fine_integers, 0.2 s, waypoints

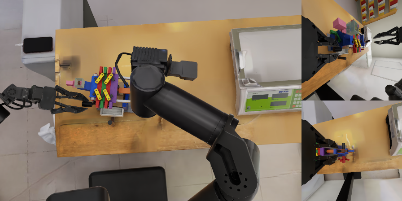R 443 -190 254, 0 5 -100, -99 13 0, 24. L 419 58 126, -11 -86 -50, -98 17 -8, 27. Camera 206 -187 1113, 21 -1 -98, -6 -100 0
44330,-19011,25351,-20432,23364,574,2389,41895,5765,12636,13990,-17368,8946,2678

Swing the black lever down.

44332,-19020,25365,-20429,23360,569,2457,40946,5967,12110,13734,-17675,9084,2594
